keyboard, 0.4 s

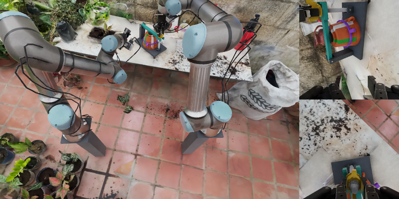R 91 777 972, -5 100 -2, -83 -5 -55, 28. L -137 759 908, 19 55 81, -46 78 -42, 52. Camera 947, 2 87 49, 100 -2 0

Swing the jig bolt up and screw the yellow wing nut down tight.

R> f1 k2 e40 l1 x28
